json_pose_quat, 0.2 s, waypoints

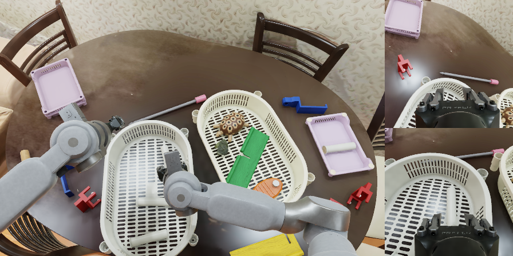R 507 -85 81, 63 -3 -78, -6 -100 -2, 48. L 608 45 248, 61 -24 -76, 12 -92 38, 39. Camera 66 -25 1026, 50 -16 -85, -30 -95 0
{"right": {"position": [0.507, -0.085, 0.081], "rotation": [0.003, 0.942, -0.031, 0.333], "gripper": 0.048}, "left": {"position": [0.608, 0.045, 0.248], "rotation": [0.167, 0.930, 0.120, 0.304], "gripper": 0.039}}

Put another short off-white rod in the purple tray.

{"right": {"position": [0.509, -0.082, 0.076], "rotation": [0.006, 0.943, -0.029, 0.332], "gripper": 0.049}, "left": {"gripper": 0.040}}
